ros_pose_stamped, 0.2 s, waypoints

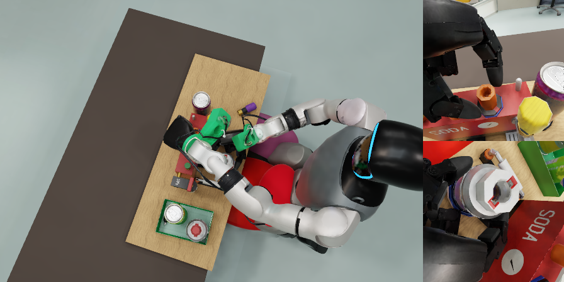R 297 43 74, -10 86 -49, 99 12 1, 63, tips -1 48 136, -4 122 128, -42 41 60. L 409 -2 163, -14 -22 -97, -84 54 -1, 37, tips 3 -62 131, -1 -107 126, -42 -41 59. Camera 259 236 1110, 9 -24 -97, -93 -36 0
right_pose: {position: {x: 0.2968, y: 0.0427, z: 0.0744}, orientation: {x: -0.572, y: -0.648, z: -0.335, w: 0.375}}
right_gripper: {position: 0.0630}
right_thumb: {thumb_x: -0.0013, thumb_y: 0.0475, thumb_z: 0.1355}
right_index: {index_x: -0.0040, index_y: 0.1216, index_z: 0.1285}
right_middle: {middle_x: -0.0422, middle_y: 0.0413, middle_z: 0.0598}
left_pose: {position: {x: 0.4089, y: -0.0024, z: 0.1633}, orientation: {x: 0.473, y: -0.871, z: 0.065, w: 0.114}}
left_gripper: {position: 0.0365}
left_thumb: {thumb_x: 0.0029, thumb_y: -0.0621, thumb_z: 0.1311}
left_index: {index_x: -0.0006, index_y: -0.1075, index_z: 0.1264}
left_middle: {middle_x: -0.0424, middle_y: -0.0407, middle_z: 0.0591}

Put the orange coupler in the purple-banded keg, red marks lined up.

right_pose: {position: {x: 0.2967, y: 0.0426, z: 0.0745}, orientation: {x: -0.571, y: -0.649, z: -0.336, w: 0.375}}
right_gripper: {position: 0.0192}
right_thumb: {thumb_x: -0.0013, thumb_y: 0.0477, thumb_z: 0.1355}
right_middle: {middle_x: -0.0422, middle_y: 0.0413, middle_z: 0.0597}
left_pose: {position: {x: 0.4079, y: -0.0025, z: 0.1603}, orientation: {x: 0.473, y: -0.871, z: 0.063, w: 0.117}}
left_gripper: {position: 0.0428}
left_thumb: {thumb_x: 0.0031, thumb_y: -0.0627, thumb_z: 0.1309}
